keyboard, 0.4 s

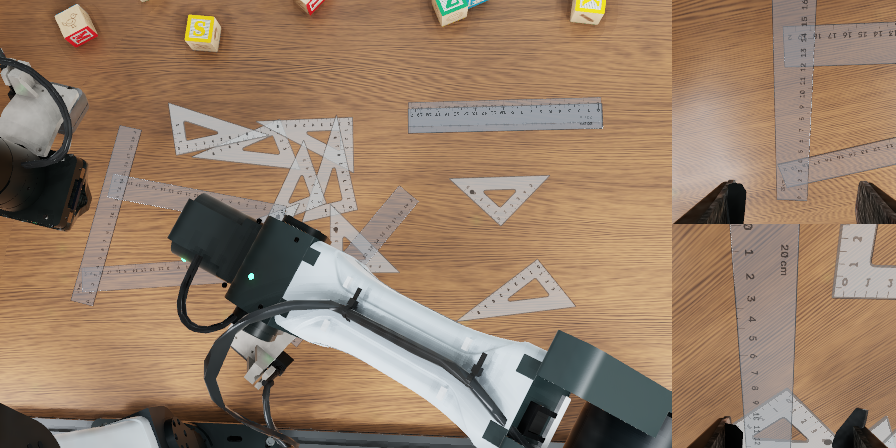R -107 797 49, -2 100 5, -76 -5 65, 46. L -355 732 130, 1 100 0, 97 -1 -24, 47. Camera 851, -11 99 13, 99 11 0

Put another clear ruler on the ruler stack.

R> f21
